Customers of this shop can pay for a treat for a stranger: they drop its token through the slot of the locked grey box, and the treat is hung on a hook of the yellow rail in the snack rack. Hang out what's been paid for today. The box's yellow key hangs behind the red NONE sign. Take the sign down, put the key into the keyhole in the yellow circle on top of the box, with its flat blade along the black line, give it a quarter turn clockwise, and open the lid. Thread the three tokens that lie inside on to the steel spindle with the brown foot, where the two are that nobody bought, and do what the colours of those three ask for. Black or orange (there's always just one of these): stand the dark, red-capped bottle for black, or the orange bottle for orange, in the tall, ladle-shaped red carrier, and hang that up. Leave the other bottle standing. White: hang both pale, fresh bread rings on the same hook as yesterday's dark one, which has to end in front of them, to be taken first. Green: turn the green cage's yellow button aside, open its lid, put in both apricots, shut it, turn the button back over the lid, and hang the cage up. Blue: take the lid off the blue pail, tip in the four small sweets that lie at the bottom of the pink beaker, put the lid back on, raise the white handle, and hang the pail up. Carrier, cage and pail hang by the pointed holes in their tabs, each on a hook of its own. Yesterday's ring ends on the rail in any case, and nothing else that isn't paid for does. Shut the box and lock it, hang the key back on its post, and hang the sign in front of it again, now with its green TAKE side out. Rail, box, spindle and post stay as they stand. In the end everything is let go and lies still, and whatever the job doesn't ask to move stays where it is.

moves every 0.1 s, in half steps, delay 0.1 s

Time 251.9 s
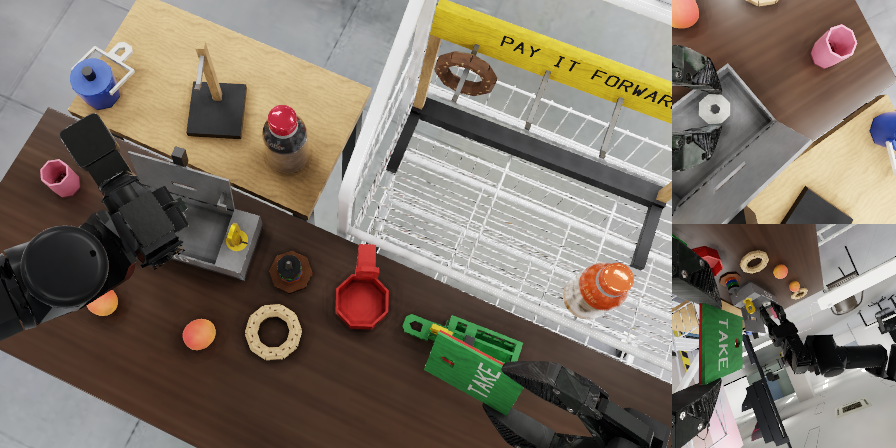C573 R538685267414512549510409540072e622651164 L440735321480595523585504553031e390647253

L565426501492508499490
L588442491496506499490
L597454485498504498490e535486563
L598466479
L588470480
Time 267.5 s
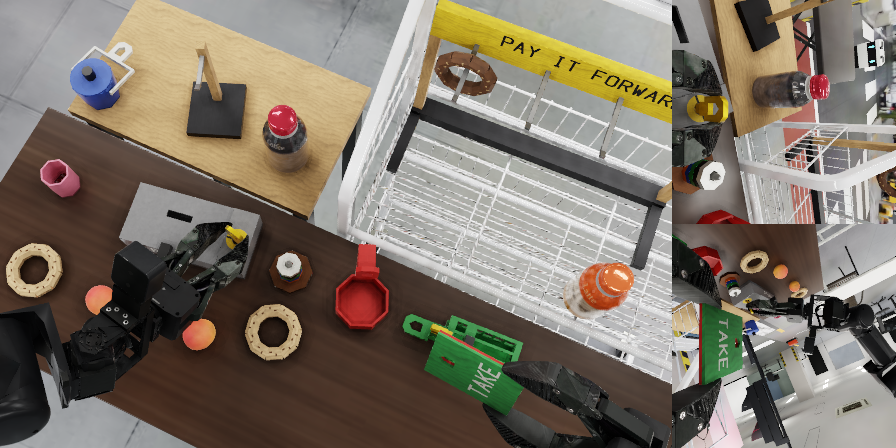C573 R538685267414512549510409540072e622651164 L469731318549547573583502444026e388635258

L500502498498460500490e518538509
L499502496498460500490
L500502498500462498490
L502502498500478498490
L504504497
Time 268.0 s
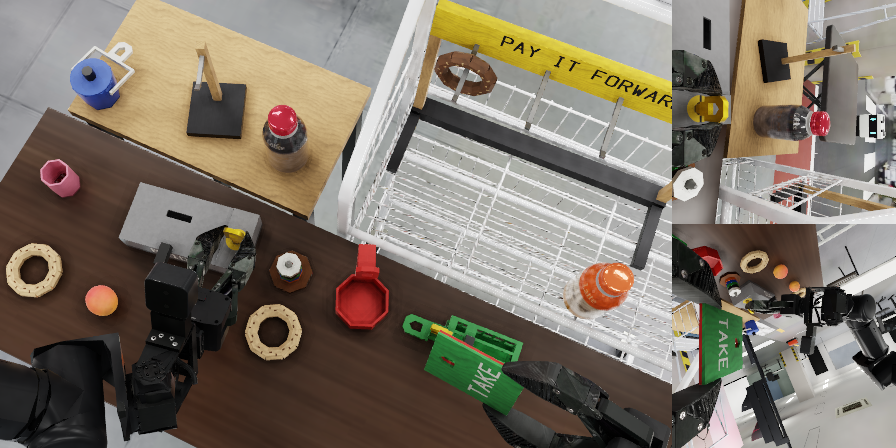C573 R538685267414512549510409540072e622651164 L468731318521547586597501476026e394643261

hold
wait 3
L500490498
L500480498
L500468502
L501464504
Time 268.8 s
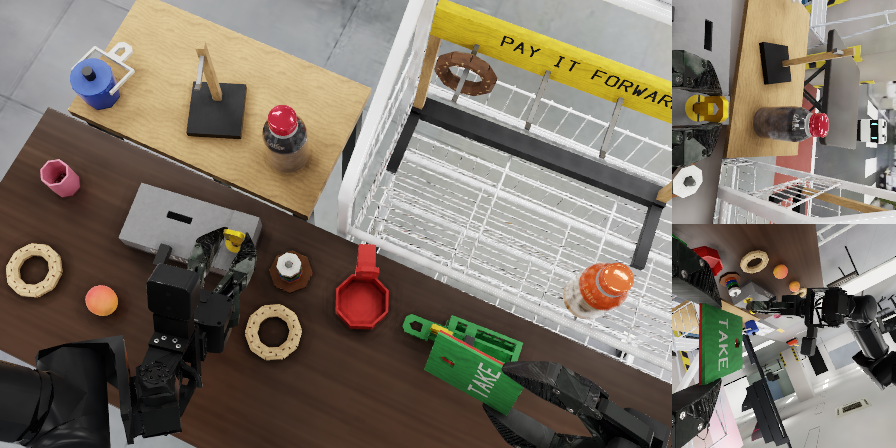C573 R538685267414512549510409540072e622651164 L468729317521548585597501476026e393643261

L501460504
L501460504
L497456519506488499490
L491452530510478498490
L493452564510472496490
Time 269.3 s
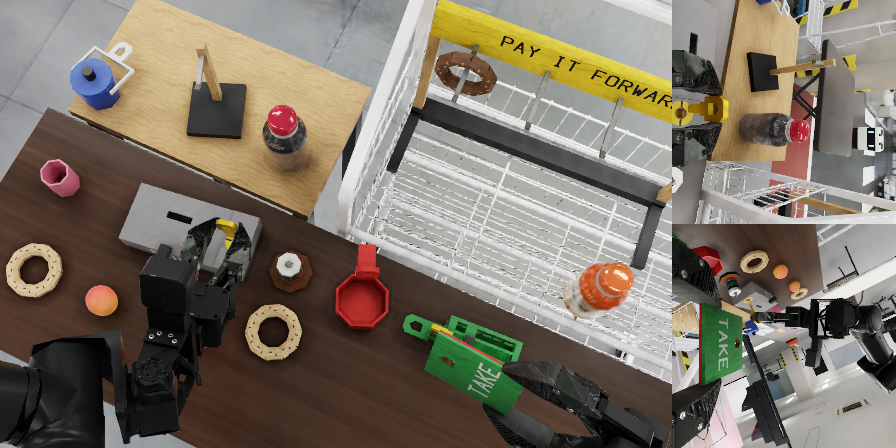C573 R538685267414512549510409540072e622651164 L467721319515547587598502482026e391639261

L486458596508466497490
L481462613502472498490
L479468613493482497490
L462470608485494497490e478458490
L456470605481504497490e466446478
